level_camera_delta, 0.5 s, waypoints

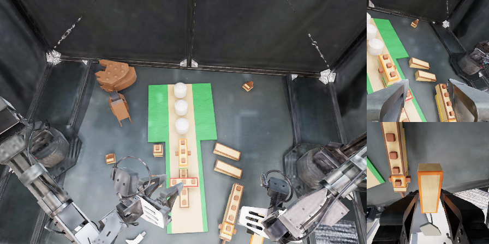R 220 744 31, 2 100 0, 95 -1 -30, 31. L -22 627 138, 65 39 65, 75 -47 -46, 50. Camera 867, 1 90 44, 100 -1 0

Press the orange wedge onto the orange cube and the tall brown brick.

R449496513499504502469 L500500500500500500499
